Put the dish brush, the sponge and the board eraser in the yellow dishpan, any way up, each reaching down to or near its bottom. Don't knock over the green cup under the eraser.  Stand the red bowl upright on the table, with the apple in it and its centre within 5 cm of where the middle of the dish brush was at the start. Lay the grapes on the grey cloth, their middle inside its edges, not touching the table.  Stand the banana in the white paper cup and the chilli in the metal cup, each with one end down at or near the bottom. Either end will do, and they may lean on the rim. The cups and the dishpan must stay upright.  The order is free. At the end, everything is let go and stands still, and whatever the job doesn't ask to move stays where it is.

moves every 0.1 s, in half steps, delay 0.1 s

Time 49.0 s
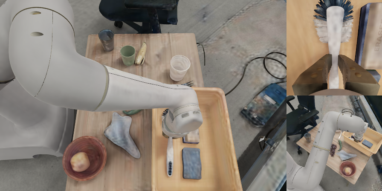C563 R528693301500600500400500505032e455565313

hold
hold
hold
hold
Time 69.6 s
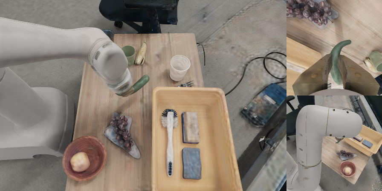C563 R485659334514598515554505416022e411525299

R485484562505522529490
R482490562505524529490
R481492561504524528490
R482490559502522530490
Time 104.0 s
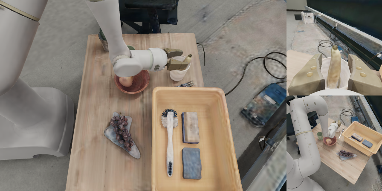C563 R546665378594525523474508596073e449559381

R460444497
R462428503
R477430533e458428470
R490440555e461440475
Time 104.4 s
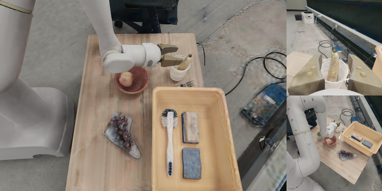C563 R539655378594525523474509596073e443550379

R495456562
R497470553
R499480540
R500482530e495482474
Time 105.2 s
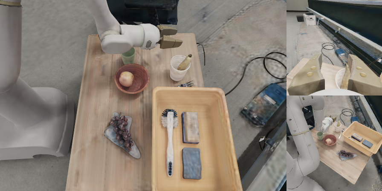C563 R538644391594525523474508596073e437539373

R499486504e497490478
Re503498482
hold
hold
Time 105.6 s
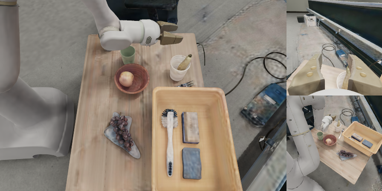C563 R538641392594525524474508596073e435537370

hold
hold
hold
hold
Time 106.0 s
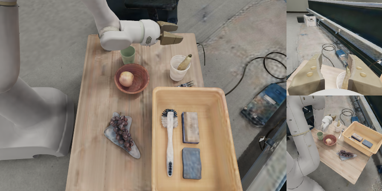C563 R538641392594525524474508596073e435537369

hold
hold
hold
hold
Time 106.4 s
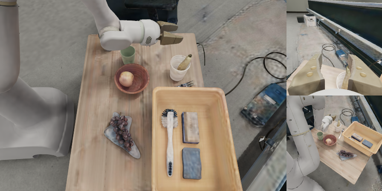C563 R538641392594525524474508596073e435536369

hold
hold
hold
hold
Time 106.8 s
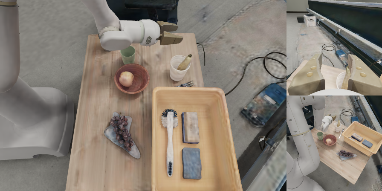C563 R538641392594525524474508596073e435536369

done
